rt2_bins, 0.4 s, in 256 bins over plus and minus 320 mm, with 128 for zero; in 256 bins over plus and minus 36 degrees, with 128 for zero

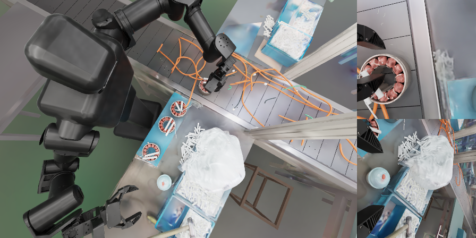R 267 -440 231, 77 31 -56, 38 -92 0, 94. L 521 243 61, 0 0 -100, -89 45 1, 50. Camera 371 -159 825, -4 18 -98, 98 21 0

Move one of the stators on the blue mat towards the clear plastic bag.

0 128 128 128 128 128 128 0 128 128 132 128 128 128 121
